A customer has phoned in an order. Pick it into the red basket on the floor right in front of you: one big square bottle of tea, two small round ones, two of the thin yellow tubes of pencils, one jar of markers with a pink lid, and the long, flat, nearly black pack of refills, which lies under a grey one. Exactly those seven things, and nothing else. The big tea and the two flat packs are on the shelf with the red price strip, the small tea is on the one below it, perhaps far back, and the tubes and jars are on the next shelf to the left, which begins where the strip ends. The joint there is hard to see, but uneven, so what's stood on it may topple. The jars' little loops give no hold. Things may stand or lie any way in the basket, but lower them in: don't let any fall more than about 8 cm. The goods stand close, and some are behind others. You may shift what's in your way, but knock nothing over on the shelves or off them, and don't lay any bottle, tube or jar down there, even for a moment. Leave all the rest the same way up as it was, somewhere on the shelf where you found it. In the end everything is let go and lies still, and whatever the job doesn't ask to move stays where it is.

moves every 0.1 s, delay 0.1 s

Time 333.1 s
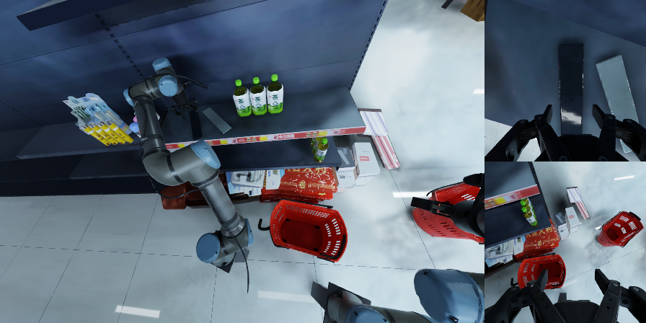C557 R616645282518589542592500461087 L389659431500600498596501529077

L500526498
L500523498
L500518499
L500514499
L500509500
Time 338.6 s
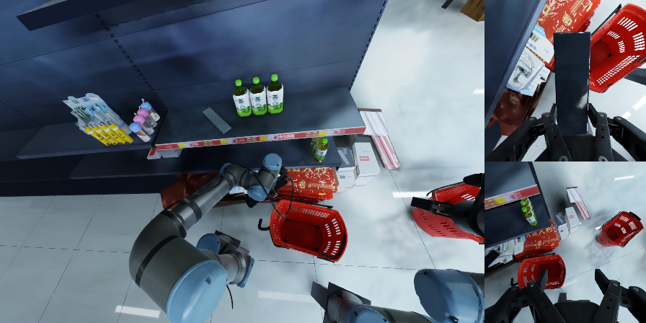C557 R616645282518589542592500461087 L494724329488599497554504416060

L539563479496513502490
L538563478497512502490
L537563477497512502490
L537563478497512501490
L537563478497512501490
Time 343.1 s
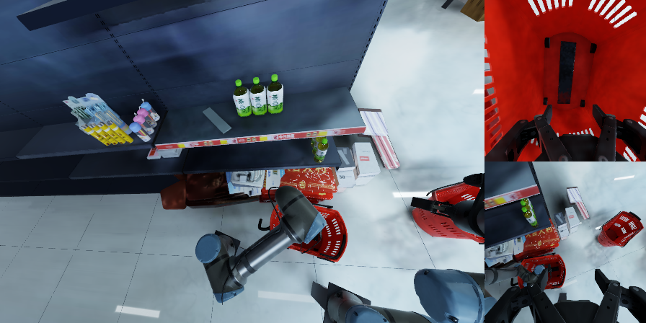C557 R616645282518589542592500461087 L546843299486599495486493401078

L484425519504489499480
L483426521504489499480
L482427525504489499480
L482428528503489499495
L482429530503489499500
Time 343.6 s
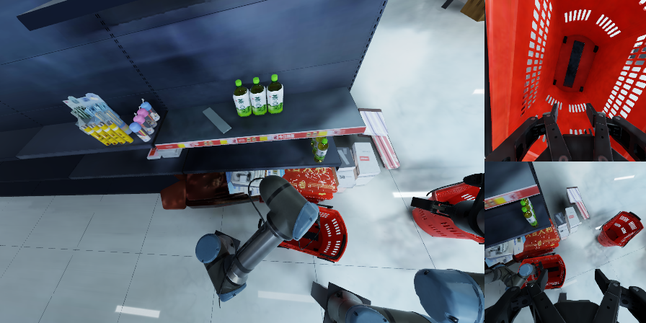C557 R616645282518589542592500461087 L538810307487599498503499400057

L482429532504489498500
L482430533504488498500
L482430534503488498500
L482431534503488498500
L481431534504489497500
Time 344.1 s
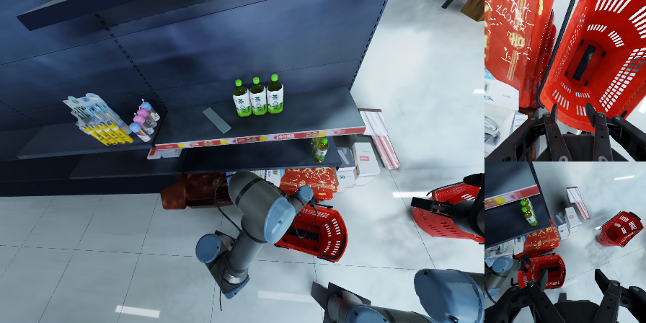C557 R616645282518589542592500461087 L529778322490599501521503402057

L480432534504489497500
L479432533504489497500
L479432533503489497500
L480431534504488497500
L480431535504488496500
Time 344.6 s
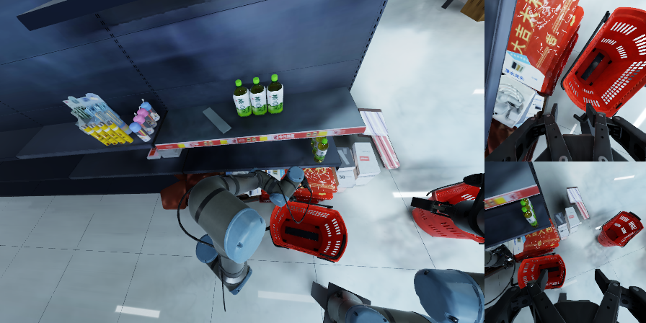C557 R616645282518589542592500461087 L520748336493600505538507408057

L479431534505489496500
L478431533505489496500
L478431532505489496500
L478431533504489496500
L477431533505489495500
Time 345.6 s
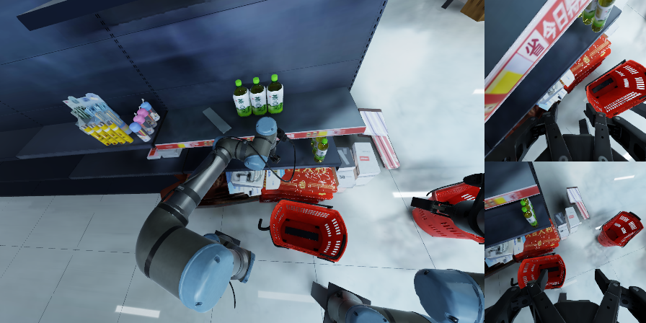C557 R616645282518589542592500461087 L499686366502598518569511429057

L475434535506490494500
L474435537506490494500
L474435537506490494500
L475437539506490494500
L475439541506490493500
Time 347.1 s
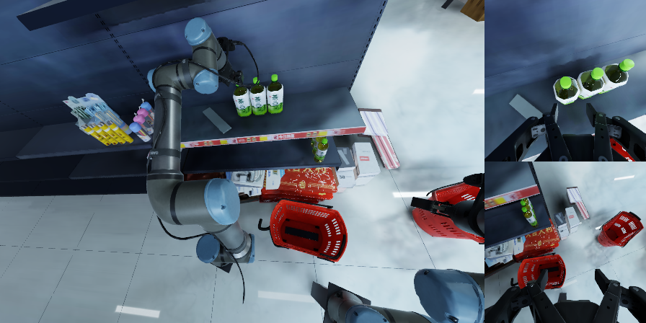C557 R616645282518589542592500461087 L467613427515587548595501468057

L503511519
L502504508
hold
hold
hold
L500498499
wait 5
L503509509
L506519519
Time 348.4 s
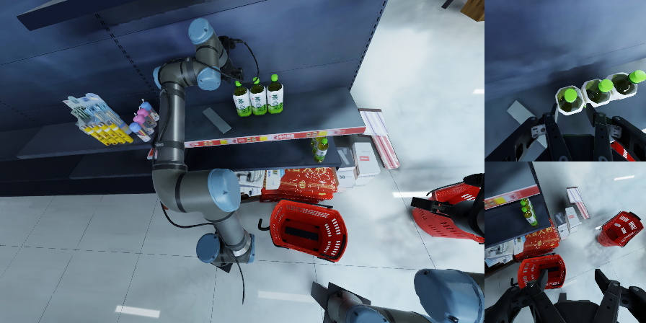C557 R616645282518589542592500461087 L468616434516586548595500469057

L507523523
L506522520
L504515514
L503512512
L501507507500500500460
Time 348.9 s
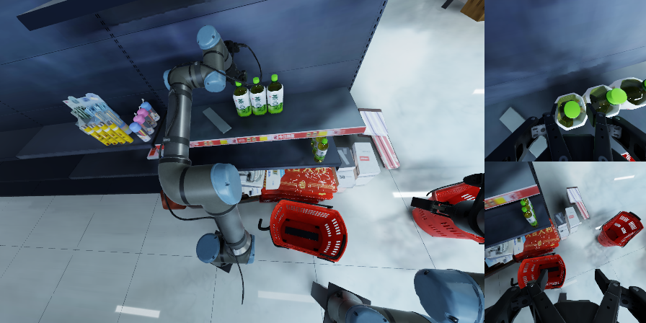C557 R616645282518589542592500461087 L470623442516586548595500469057

L501504504500500500460
L500502501500500500460
L500502500500500500468
L501503500500500500477
L501502500500500500477
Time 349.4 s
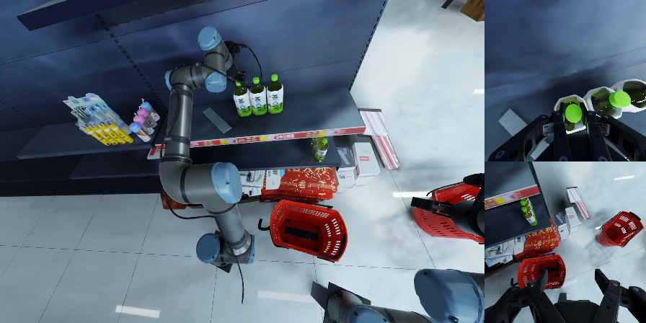C557 R616645282518589542592500461087 L470624443516586549595500469032

L500492498500500500478
L499482497
L499483498
L499492500
hold
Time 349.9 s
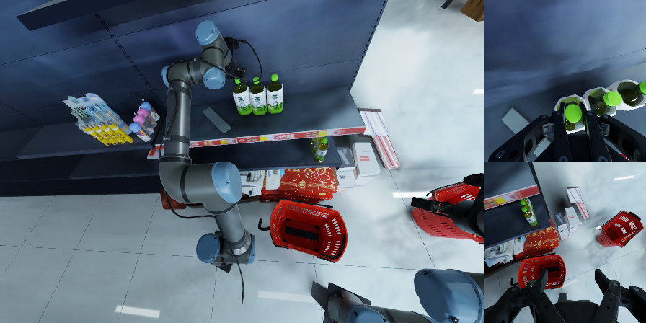C557 R616645282518589542592500461087 L470620442516586549595500469032

hold
L499497501
L499497501
L499497501
hold
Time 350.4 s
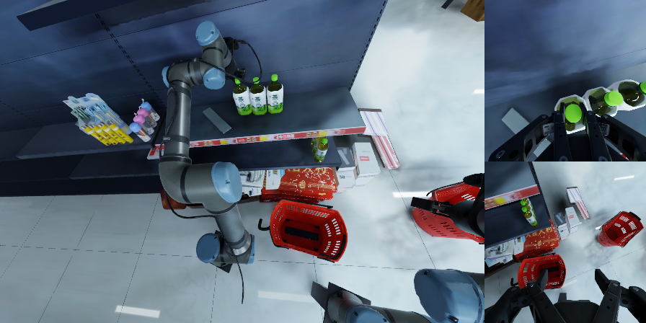C557 R616645282518589542592500461087 L470620442516586549595500469032

hold
hold
hold
L495497489499498501490
L490493478499496502490
L486488457499493504490
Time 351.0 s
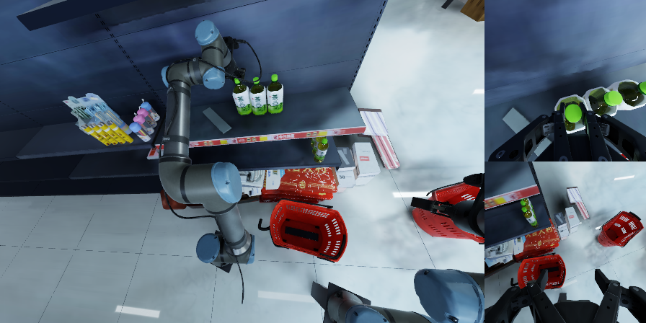C557 R616645282518589542592500461087 L469619441515586549595500470032

L485484446501491504490
L491484432501489503490
L497485427500489502490
L507490424499489500490
L511495424499488499490
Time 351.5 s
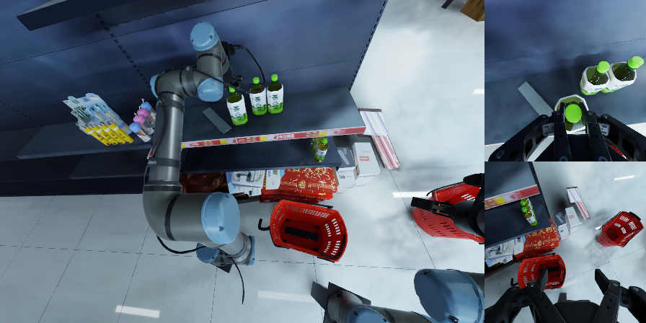C557 R616645282518589542592500461087 L465613414503586550599505485032

L517503425500488498490
L519508426500488499490
L522522431499488499490
L524531436499487500490
L525546445500487500490
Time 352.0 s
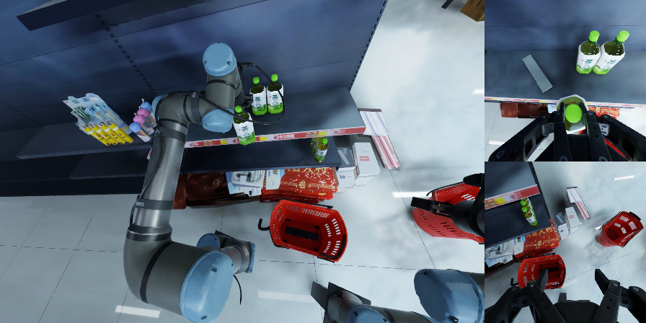C557 R616645282518589542592500461087 L474617381495587549600503504032

L526552453501487500490
L525561461501487500490
L525563466501487500490
L524566469501487501490
L524566471501487501490
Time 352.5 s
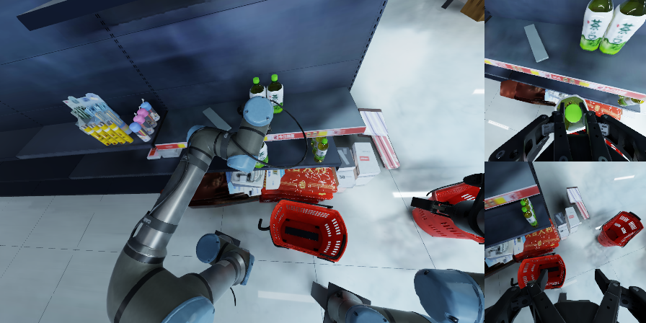C557 R616645282518589542592500461087 L486642361485586548597502525032

L524567473501488501490
L523569473501488500490
L522569473500489500490
L521569473500488501490
L521569474500489501490
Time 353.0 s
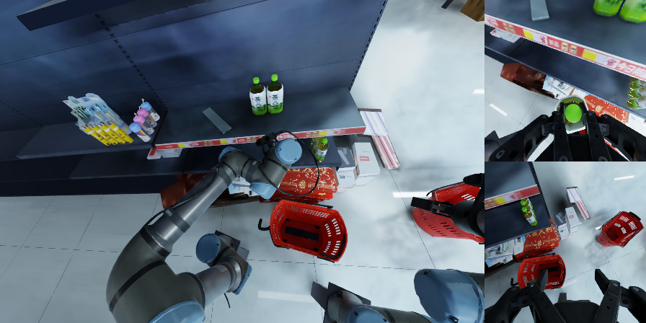C557 R616645282518589542592500461087 L497673349476586546590502543032

L521570474500488501490
L520570474500489500490
L520570473500489501490
L519570473500489501490
L519570473500489501490
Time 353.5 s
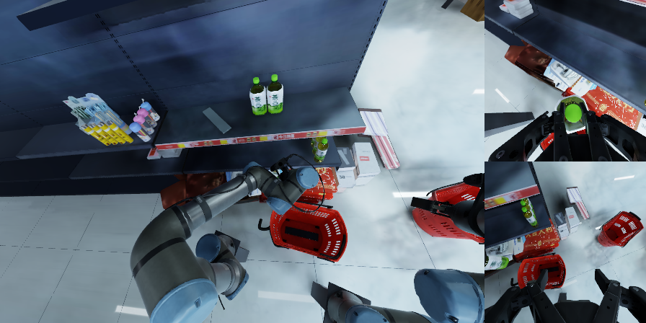C557 R616645282518589542592500461087 L507704337468586541581502559032

L517570473499489500490
L517571472499490500490
L516571473499489500490
L515572473500489501490
L513572474499489501490
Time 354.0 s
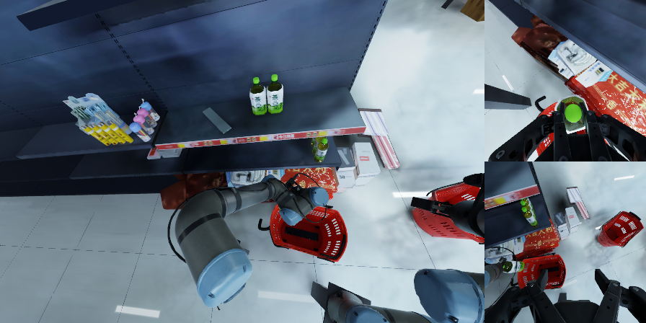C557 R616645282518589542592500461087 L516736325462586534569502572032

L512572475499490501490
L510573477500490500490
L508574478500490501490
L506575480500490501490
L505575481500490501490
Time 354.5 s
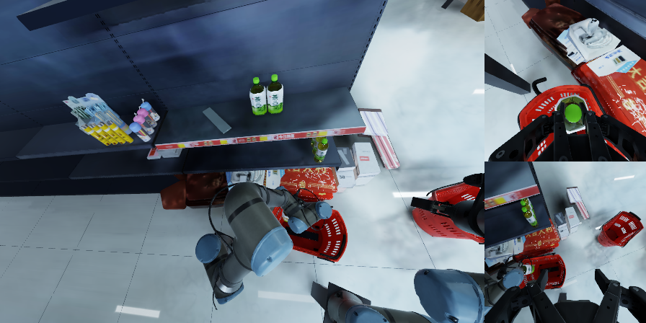C557 R616645282518589542592500461087 L522769315457586527556502583032

L504575482501491501490
L503575483500491501490
L502576484500492501490
L500576485500492501490
L500577487500493501490
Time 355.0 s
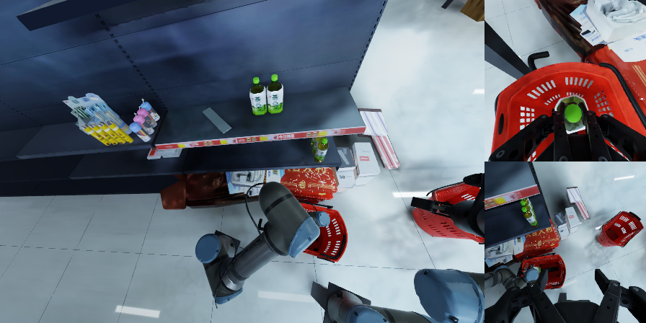C557 R616645282518589542592500461087 L525804308453586521544502590032

L499576489500494501490
L498568492500496501490
L496560494
L496544497
L497534497
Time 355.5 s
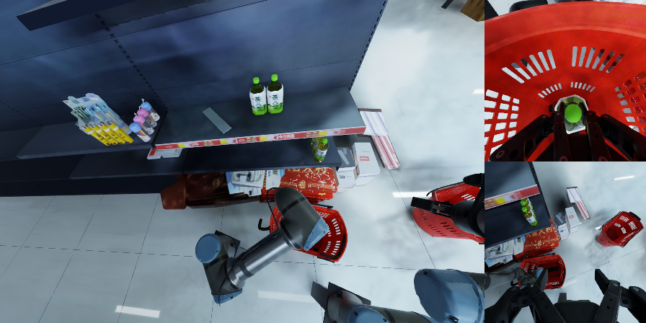C557 R616645282518589542592500461087 L525834305452586518537502593031

L497522498
L497518498
L497510498
L497504499
L497501498
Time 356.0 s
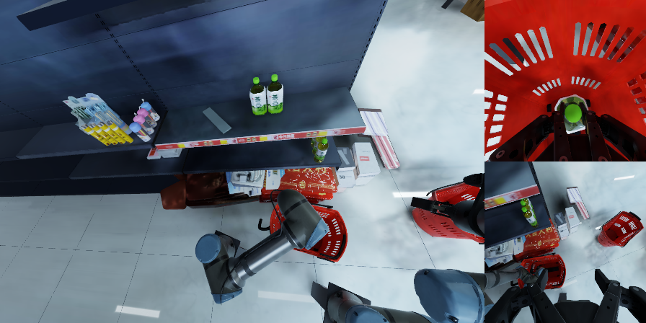C557 R616645282518589542592500461087 L525843304452586518537502593031

L496501498
L497501498
L497501499
L497501499
hold
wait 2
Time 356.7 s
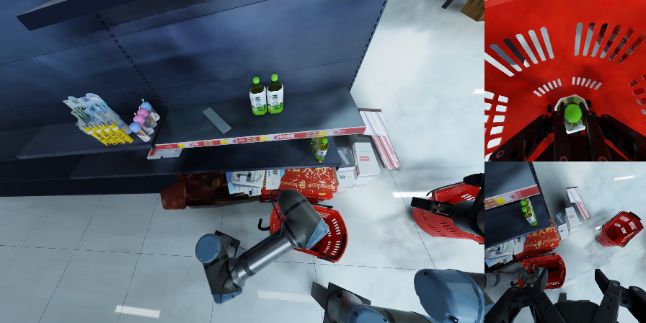C557 R616645282518589542592500461087 L525843304451585517537502593031

hold
L500500500500500500520
L500500500500500500520
L500500500500500500520
L500500499500499500513
L500486500
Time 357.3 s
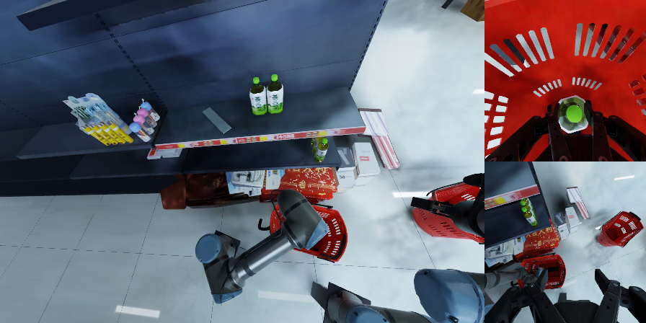C557 R616645282518589542592500461087 L524843304451585518537502593050

L500473500
L503450504501503500500
L505439507502505500500
L510428515505512499500
L513426521507517499500
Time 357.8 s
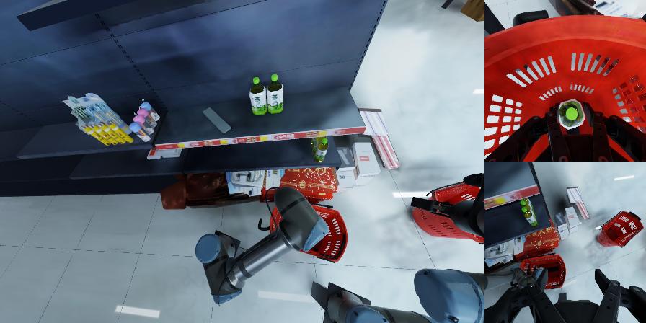C557 R616645282518589542592500461087 L525826306451585521541501591051

L518428530509524499500
L520430536511527499500
L523436541512530499500
L525438543513531500500
L525445542512529501535
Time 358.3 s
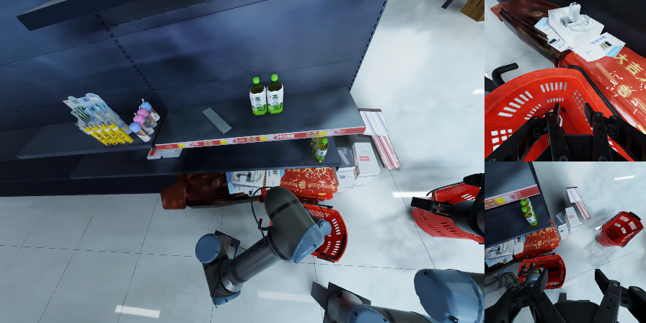C557 R616645282518589542592500461087 L533795321466579551573488568051

L524448541511527501535
L522453538510525501534
L521455537510524501522
L520457535510523501510
L520458535510522501500
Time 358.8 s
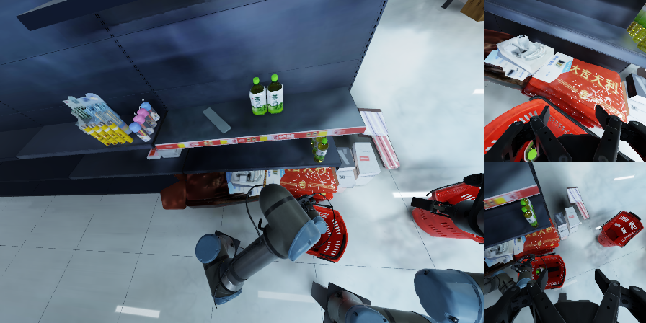C557 R616645282518589542592500461087 L543773339491568572594481529086

L521458534511523501500
L522458535511523501500
L523457537512524501500
L524458538513524502500
L528453543515526501500
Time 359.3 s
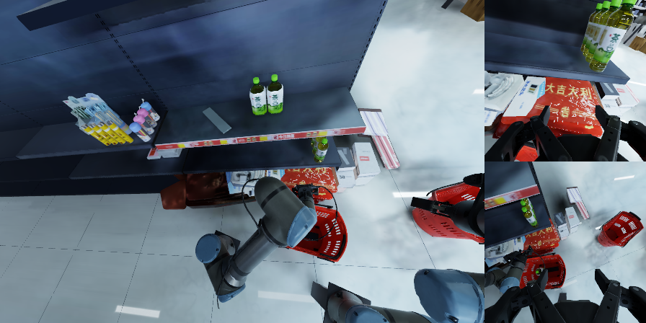C557 R616645282518589542592500461087 L552754355519555581598482489086

L531453546516528502500
L535457552516528502500
L539461555516526502500
L539476554512519501500
L537490549508514501500
